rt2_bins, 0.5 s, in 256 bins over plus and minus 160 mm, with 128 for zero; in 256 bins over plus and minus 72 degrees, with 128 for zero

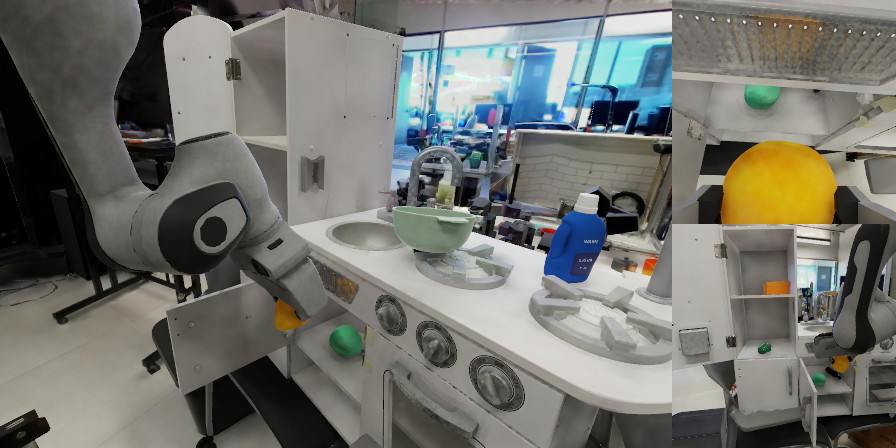R 579 47 188, 35 -15 -93, -23 -97 7, 53. Camera 245 -278 484, 77 55 -32, 59 -81 3

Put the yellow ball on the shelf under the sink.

0 154 108 73 130 103 109 95
